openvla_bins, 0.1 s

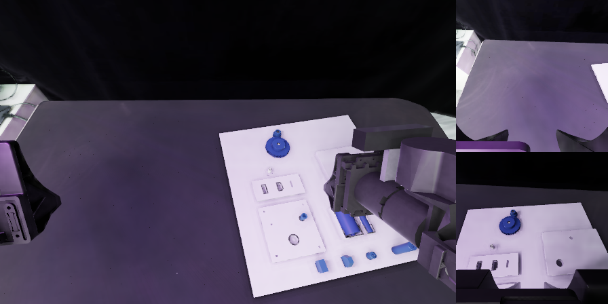R 213 72 436, -9 -29 95, 99 -8 7, 35. L -262 69 282, -9 -24 97, 100 -6 8, 73. Camera 491, 1 -55 -84

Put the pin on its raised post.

133 137 123 128 130 130 121 128 128 128 128 128 128 255
